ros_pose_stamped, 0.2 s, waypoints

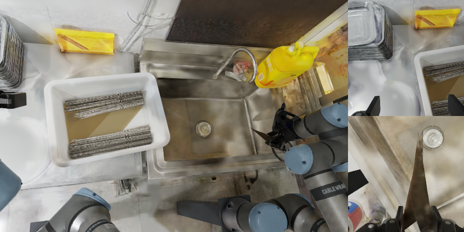R 299 -465 185, 0 0 -100, 87 -50 0, 39. L 375 424 416, 47 0 -88, -1 -100 -1, 88. Camera 146 196 955, 30 -30 -91, -10 -95 28
right_pose: {position: {x: 0.2988, y: -0.4653, z: 0.1846}, orientation: {x: 0.867, y: 0.499, z: 0.000, w: 0.001}}
right_gripper: {position: 0.0393}
left_pose: {position: {x: 0.3748, y: 0.4244, z: 0.4160}, orientation: {x: -0.970, y: 0.007, z: -0.242, w: 0.004}}
left_gripper: {position: 0.0876}

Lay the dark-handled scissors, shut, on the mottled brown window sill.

right_pose: {position: {x: 0.3717, y: -0.5518, z: 0.1787}, orientation: {x: 0.933, y: 0.361, z: 0.000, w: 0.001}}
right_gripper: {position: 0.0000}
